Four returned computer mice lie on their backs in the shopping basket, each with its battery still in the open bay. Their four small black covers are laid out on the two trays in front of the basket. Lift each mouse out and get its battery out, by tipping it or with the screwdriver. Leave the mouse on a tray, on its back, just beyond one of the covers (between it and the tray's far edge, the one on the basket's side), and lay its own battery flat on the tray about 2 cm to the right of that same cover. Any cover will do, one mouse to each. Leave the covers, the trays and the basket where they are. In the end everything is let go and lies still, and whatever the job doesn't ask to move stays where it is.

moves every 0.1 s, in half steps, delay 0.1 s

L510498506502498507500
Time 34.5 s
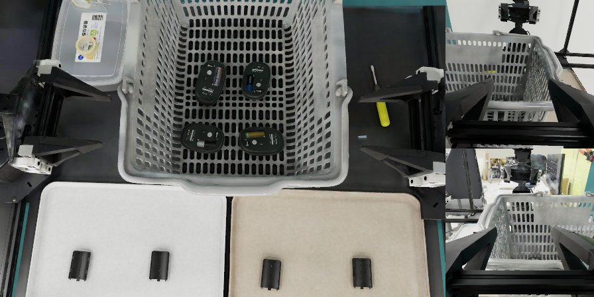C575 R542619288401490504505497600061 L458623290600498494493494400061

L520498510502496516500
L539486526504490534500
L555476541503486546500
L555472558505482560500
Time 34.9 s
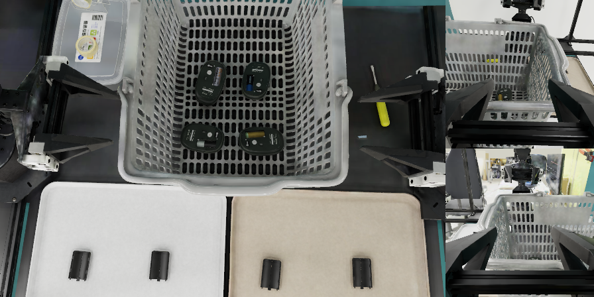C575 R542619288401490504505497600061 L463624293598517497498496400061

L549472568504480568500
L546474576504482572500
L545472582506486573500
L560486588505496575500
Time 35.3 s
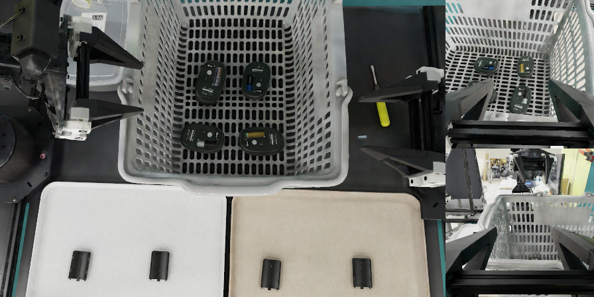C575 R542619288401490504505497600061 L472622305580559508509501400061

L573500593502504574500
L576514592495510567500
L571526588491516561500
L551518567490514541500
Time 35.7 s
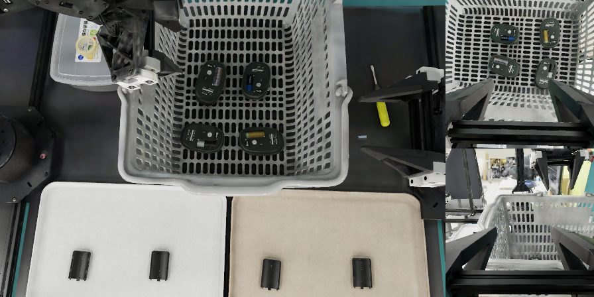C575 R542619288401490504505497600061 L485628320546589503501503400061

L530510550492510525500
L513490527496504509500
L506482513
L502478505
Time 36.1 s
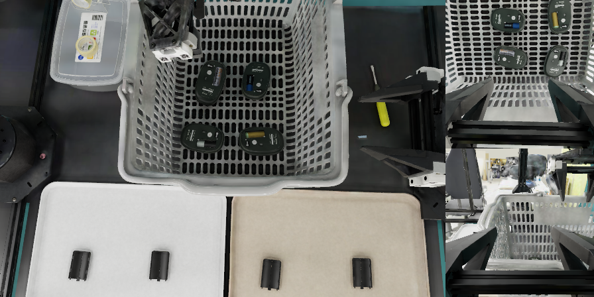C575 R542619288401490504505497600061 L489632326533594498496499400061

L500476504
L499476504500500494500
L499476504500500494500
L499480504
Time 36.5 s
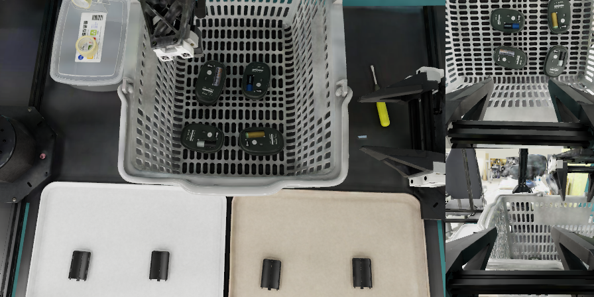C575 R542619288401490504505497600061 L489631326534594497496499400061

L499482502
L498486499
L498488499
L498492499
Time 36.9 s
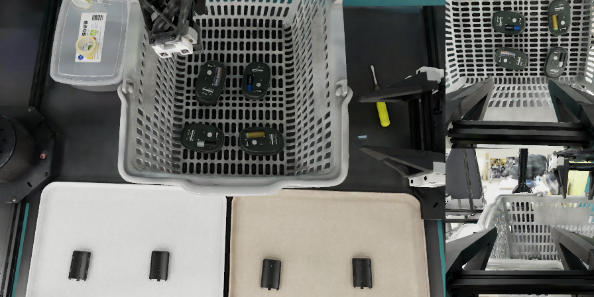C575 R542619288401490504505497600061 L489630326535594498496499400061

hold
hold
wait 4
L499504502497492503500
L499508502493484506500
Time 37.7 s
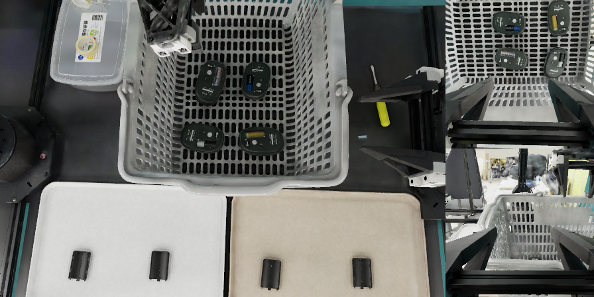C575 R542619288401490504505497600061 L489629326536593498497499400061

L499514502487464512500
L500526504482448519500
L503538503477434525500
L503540503477428527500
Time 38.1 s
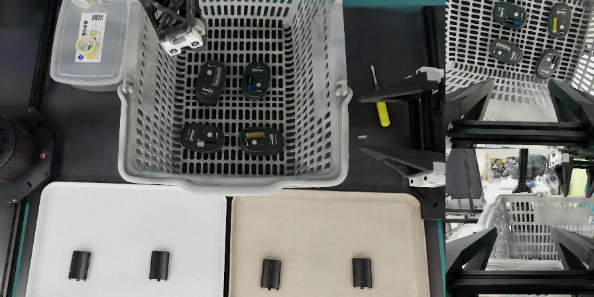C575 R542619288401490504505497600061 L489630327529596497527489404061

L504540501478426530500
L502540501481426531500
L500540500486426531500
L500538500488426532500
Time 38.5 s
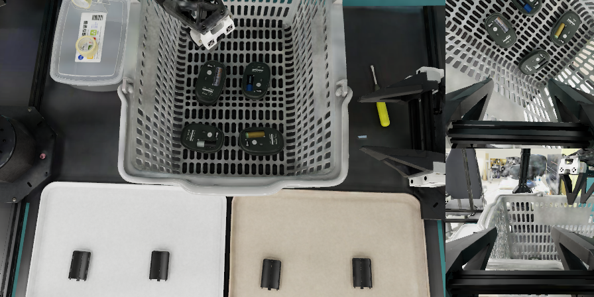C575 R542619288401490504505497600061 L489635328515599495571486431061

L501546498488432530500
L499554497488438530500
L499582497487456527500
L500604496482470523500
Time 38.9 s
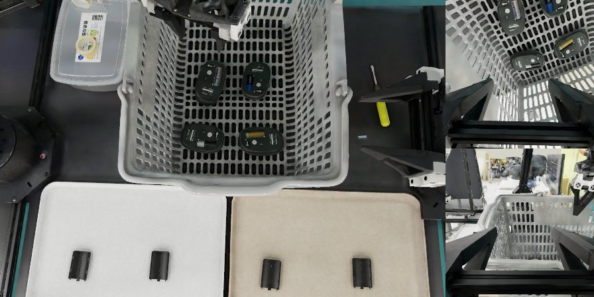C575 R542619288401490504505497600061 L489642328503600491593494463061

L497632497478484519500
L492650499474492518500
L490650498479496515500
L489642496482498512500
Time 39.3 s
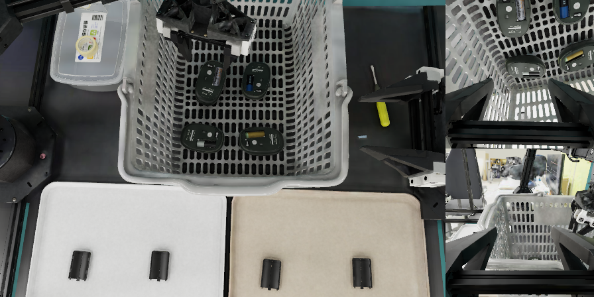C575 R542619288401490504505497600061 L490663329497598478596497471061

L487620495488500508500
L487606495493500508500
L487580495497500507500
L487560495497500507500
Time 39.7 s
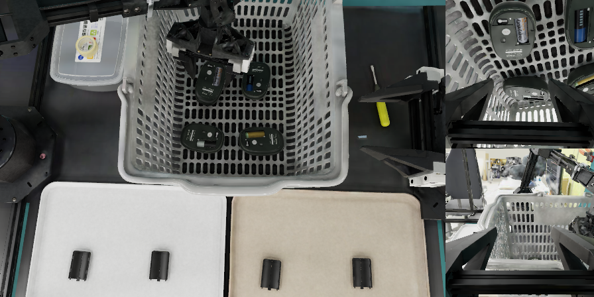C575 R542619288401490504505497600061 L490679329496596474596497471061

L487540495498500506500
L485528494497500507500
L485522494497500507500
L487520495498500506500
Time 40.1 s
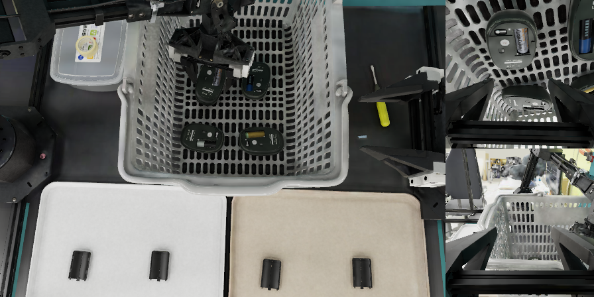C575 R542619288401490504505497600061 L490682328496596474596496471061

L487518495498500506500
L487518495498500506500
L489514496498500506500
L492510499
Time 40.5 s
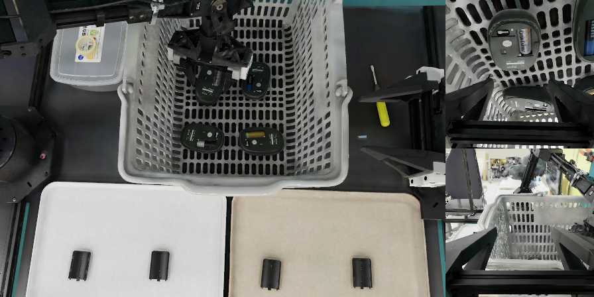C575 R542619288401490504505497600061 L489683328494596473596498471061

L496504500
hold
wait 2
L497510501501500503500
L497518503502502505500
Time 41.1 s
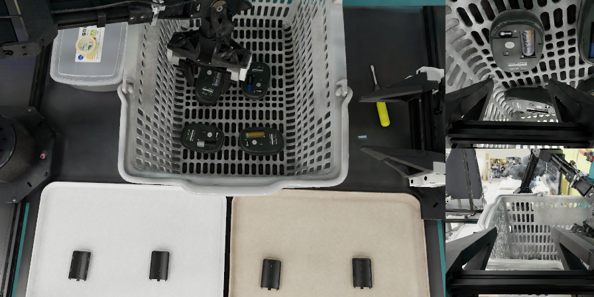C575 R542619288401490504505497600061 L488684328493596473596499471061

L496530505502502507500
L496536505503502508500
L501536509504502506500
L502532511504500506500
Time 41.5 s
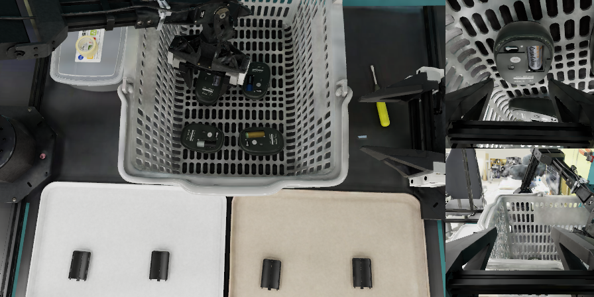C575 R542619288401490504505497600061 L487691329487596474595504470061

L507520520
L514508529
L517498533
L517496528
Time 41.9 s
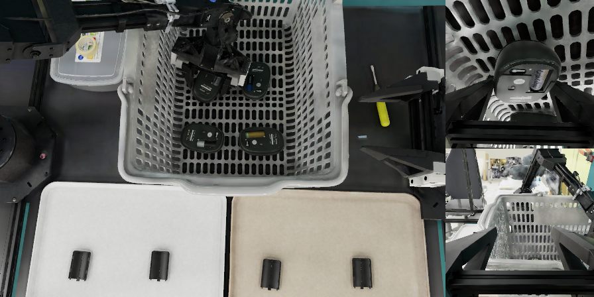C575 R542619288401490504505497600061 L487695332485596475595507470061

L512494518
L510494508
L510492506
L509492504
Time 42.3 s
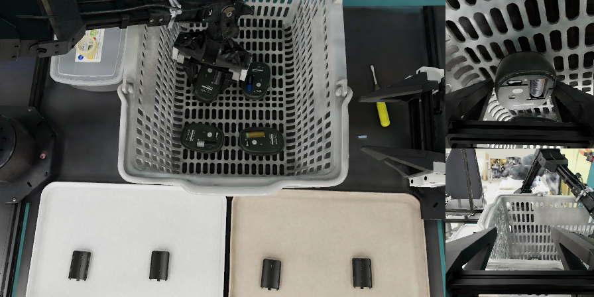C575 R542619288401490504505497600061 L487695334485596474595507471061

L509492504
L509492505
L507494503
L506496502
hold
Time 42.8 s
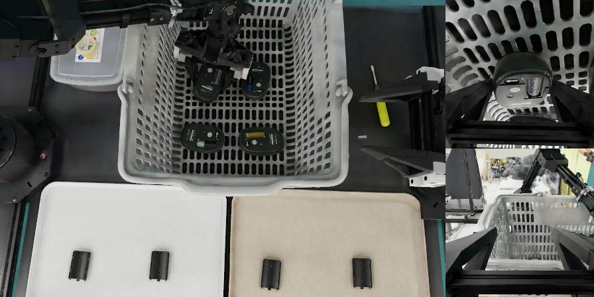C575 R542619288401490504505497600061 L488694335486596475595506471061

hold
hold
hold
L500498500500500500460
L500498500500500500460
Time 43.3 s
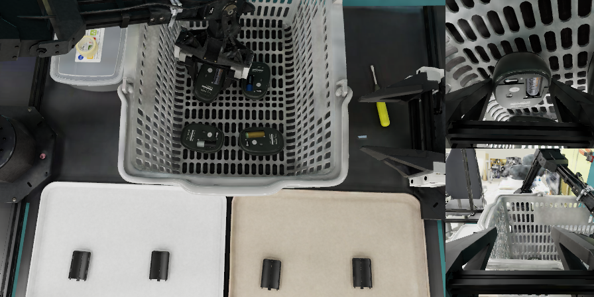C575 R542619288401490504505497600061 L489694335486596475595506471056

L501500498500500500460
L500500500500500500460
L501500498500500500460
L501492498
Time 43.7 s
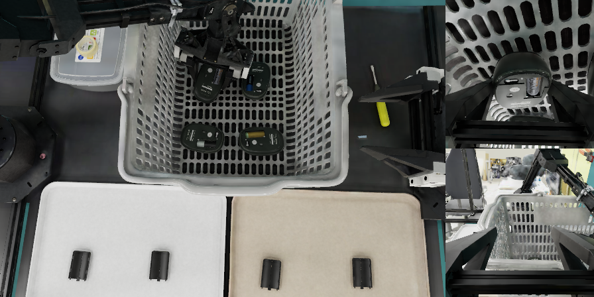C575 R542619288401490504505497600061 L489694335486596475595506470056

L501482498
L501456496
L502430494503500497490
L507390481509500493490
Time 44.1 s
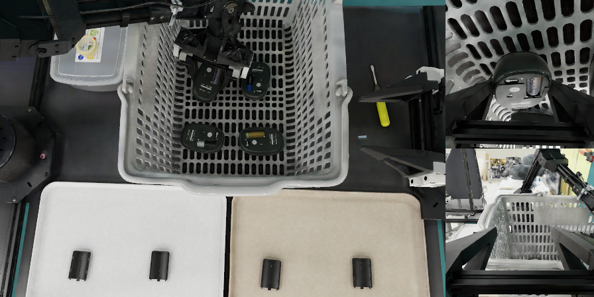C575 R542619288401490504505497600061 L488691334484595474595508470056

L508362469513500488490
L509342450518502486490
L507332438521504485490
L505328433521504485490
